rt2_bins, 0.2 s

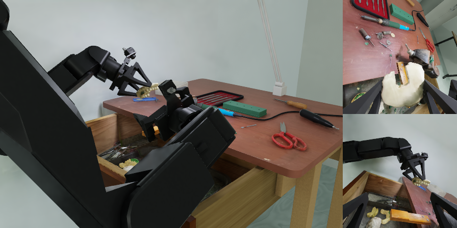R 434 -93 111, 6 99 13, 91 -11 41, 99. L 542 69 103, 61 -59 -52, -18 -75 64, 63. Camera -75 -667 352, 67 67 -33, 71 -71 0

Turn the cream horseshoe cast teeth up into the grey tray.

0 130 135 139 150 120 134 2 107 112 131 81 127 122 198
